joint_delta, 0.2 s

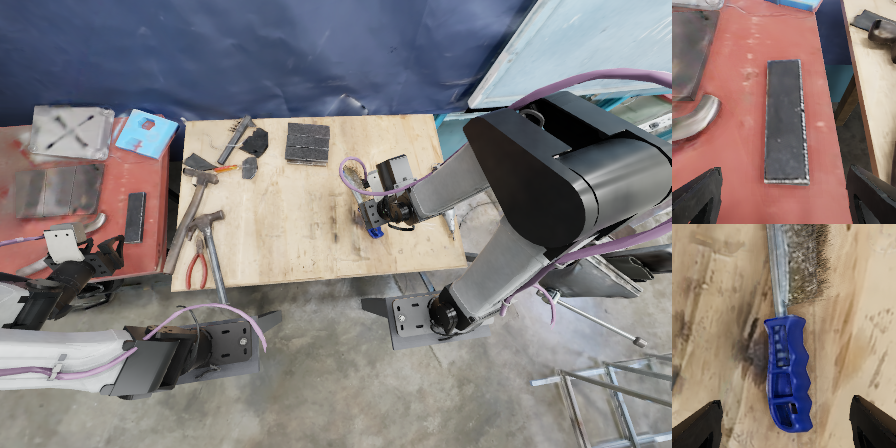R joints 14 112 27 13 -1 -2, 266 -171 101, 30 9 -95, 27 -96 -1, 64. L joints 66 129 41 27 46 54, 252 501 118, 79 -1 -61, -1 -100 0, 64. Camera 63 2 741, 26 -9 -96, -13 -99 6

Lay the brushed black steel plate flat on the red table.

done
